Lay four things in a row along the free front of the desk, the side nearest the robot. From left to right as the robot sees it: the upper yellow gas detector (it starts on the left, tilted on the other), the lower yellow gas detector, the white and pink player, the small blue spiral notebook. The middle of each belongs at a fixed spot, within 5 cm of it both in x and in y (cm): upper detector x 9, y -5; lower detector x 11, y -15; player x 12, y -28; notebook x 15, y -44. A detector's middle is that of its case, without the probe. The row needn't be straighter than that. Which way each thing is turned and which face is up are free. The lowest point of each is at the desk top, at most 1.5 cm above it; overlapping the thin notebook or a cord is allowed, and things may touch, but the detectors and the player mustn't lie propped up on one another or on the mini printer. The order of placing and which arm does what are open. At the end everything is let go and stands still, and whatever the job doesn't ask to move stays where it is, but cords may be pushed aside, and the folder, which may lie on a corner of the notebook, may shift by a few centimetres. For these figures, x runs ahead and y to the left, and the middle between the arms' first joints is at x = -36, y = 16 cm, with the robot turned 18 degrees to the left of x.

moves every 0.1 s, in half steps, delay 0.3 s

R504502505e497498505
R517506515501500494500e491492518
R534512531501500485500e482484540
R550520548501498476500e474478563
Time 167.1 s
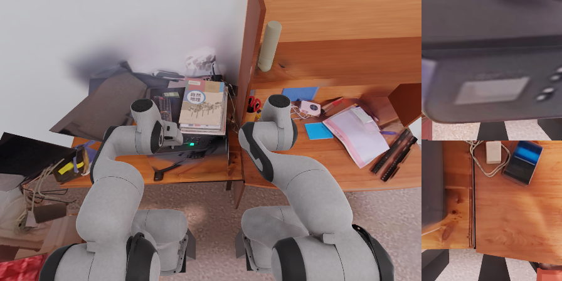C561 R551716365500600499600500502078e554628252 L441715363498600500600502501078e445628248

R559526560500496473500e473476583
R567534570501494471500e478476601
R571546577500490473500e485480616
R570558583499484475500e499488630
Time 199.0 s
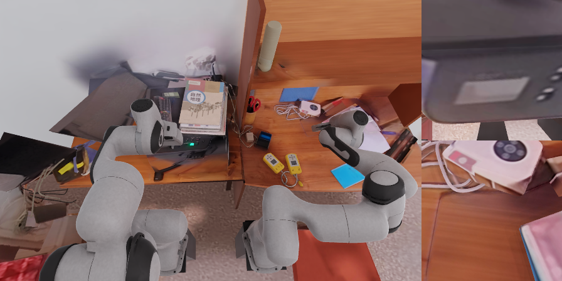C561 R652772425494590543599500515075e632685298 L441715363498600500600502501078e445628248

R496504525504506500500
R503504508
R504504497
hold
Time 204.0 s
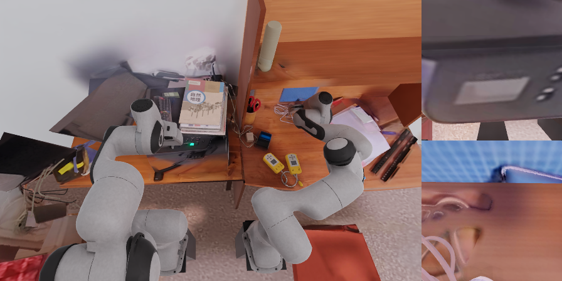C561 R631785458498591540600500505076e619695332 L441715363498600500600502501078e445628248

R495496414496500500500
R502498413496500500500
R507500412496500500500e508450453
R506498413496500500500
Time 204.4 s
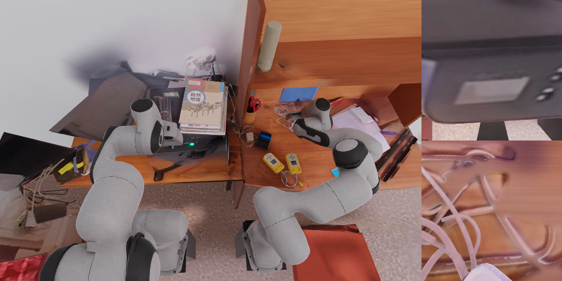C561 R627785443498593536600500505076e622685325 L441715363498600500600502501078e445628248

R503496414496498500500
R503496414496498500500
R508498414496500500500
R509498412
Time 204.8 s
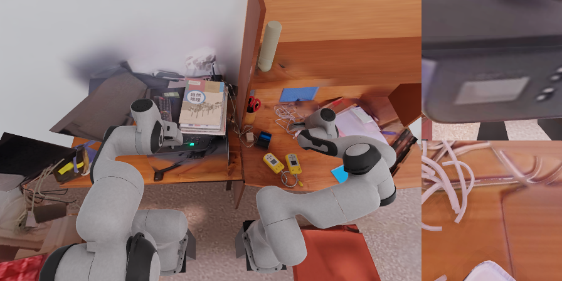C561 R629785425499595533600500505076e624675315 L441715363498600500600502501078e445628248

R506498413496498500500
R504498412
R505498415496498500500
R507498416496500500500
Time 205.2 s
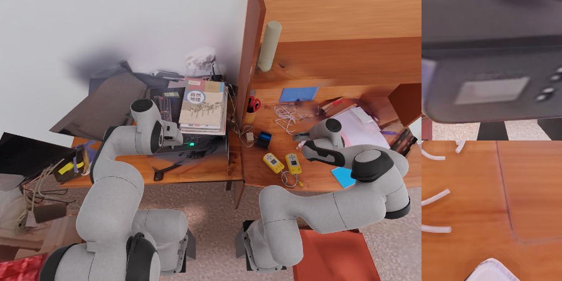C561 R631784408499596530600500505076e624668304 L441715363498600500600502501078e445628248

R505498415494500499500
R504498426
R502498438498498499500
R502500470
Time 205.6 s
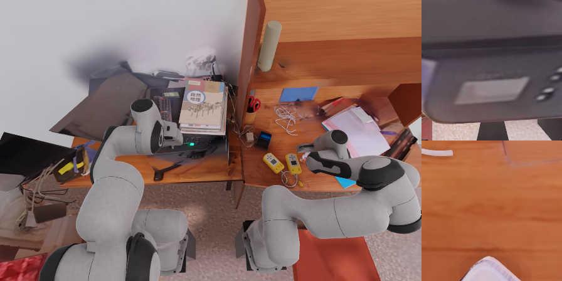C561 R632784390499597526600500504077e623661295 L441715363498600500600502501078e445628248

R499500493
R497498505
R498498504
hold
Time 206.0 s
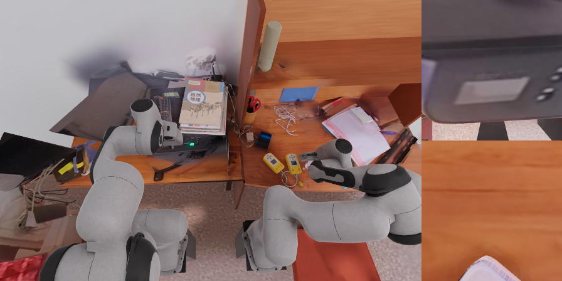C561 R633784379499597525600500505077e621658289 L441715363498600500600502501078e445628248

hold
R499470511
R497440519
R496396516
R494376508
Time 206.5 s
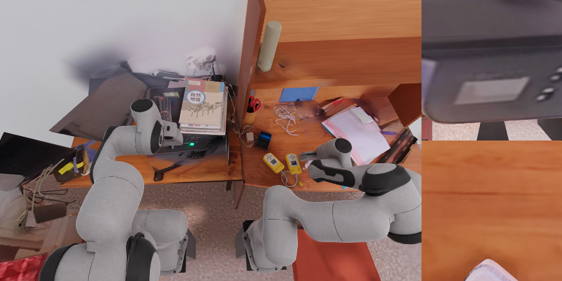C561 R633783380499597525600500505077e620656288 L441715363498600500600502501078e445628248

R497396501
R498428499
R496472500
R496492498
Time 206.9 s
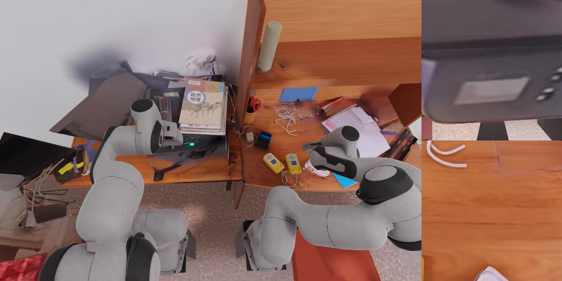C561 R633763384500597525600499505077e613647283 L441715363498600500600502501078e445628248

hold
hold
hold
hold
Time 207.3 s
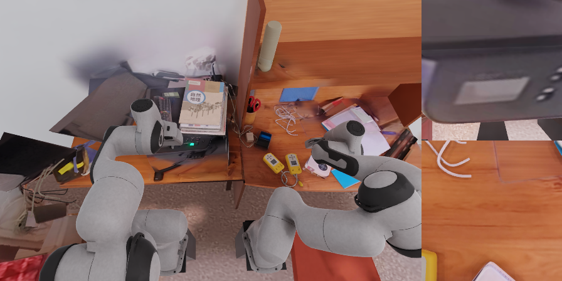C561 R633757384499597525600500505077e610644279 L441715363498600500600502501078e445628248

hold
hold
hold
hold
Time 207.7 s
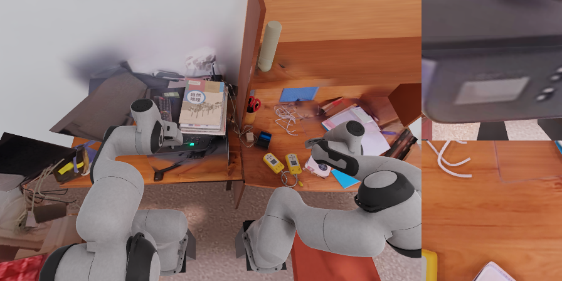C561 R633757384499597525600500505077e610644279 L441715363498600500600502501078e445628248

hold
hold
hold
hold
